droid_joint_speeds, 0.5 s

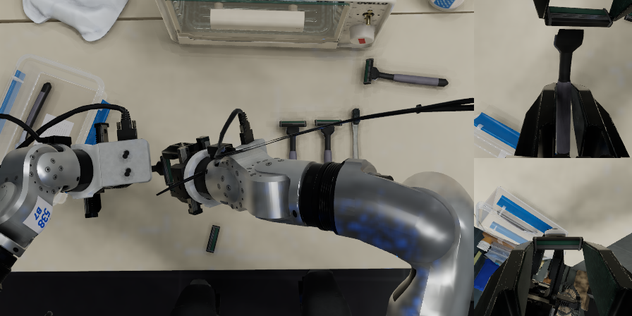R joints -128 -32 105 -8 -94 -26 -9, 258 103 124, 20 57 -79, -93 -15 -35, 38. L joints -100 91 -93 -15 -46 23 -52, 264 157 92, 12 -45 -89, -99 -8 -9, 11. Camera 150 -6 842, 17 4 -99, -2 -100 -4

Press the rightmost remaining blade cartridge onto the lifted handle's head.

[0.03, 0.05, 0.01, 0.04, 0.00, 0.01, 0.02, 1.00, 0.00, 0.00, 0.00, -0.01, 0.00, 0.00, 0.00, 1.00]
